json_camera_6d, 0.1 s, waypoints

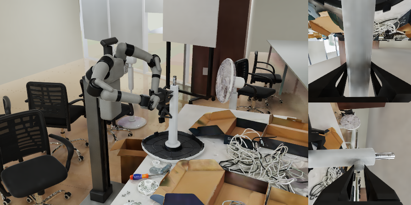R 109 -56 1772, 72 -23 66, 4 -93 -37, 24. L 129 88 1864, 67 47 -57, 72 -23 66, 51. Camera 968, 0 -94 -34
{"right": {"position": [0.109, -0.056, 1.772], "rotation": [-0.695, -0.288, 0.659, 0.035, -0.929, -0.369], "gripper": 0.024}, "left": {"position": [0.129, 0.088, 1.864], "rotation": [-0.172, 0.853, 0.493, 0.718, -0.234, 0.655], "gripper": 0.051}}

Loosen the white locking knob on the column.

{"right": {"position": [0.107, -0.059, 1.778], "rotation": [-0.619, 0.221, 0.753, -0.331, -0.944, 0.005], "gripper": 0.000}, "left": {"position": [0.128, 0.091, 1.868], "rotation": [-0.190, 0.842, 0.504, 0.706, -0.239, 0.666], "gripper": 0.011}}
